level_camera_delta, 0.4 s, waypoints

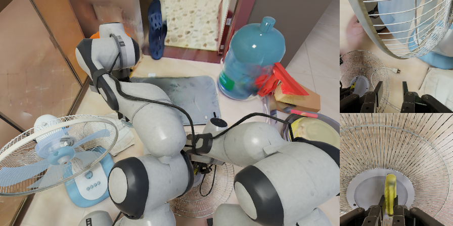R 131 1035 283, -16 94 -29, 67 -11 -73, 16. L -187 728 418, 0 87 -49, -87 25 43, 35. Camera 1080, 0 86 52, 100 0 0

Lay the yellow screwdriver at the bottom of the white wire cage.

R491517509500497501484 L500500500500500500499
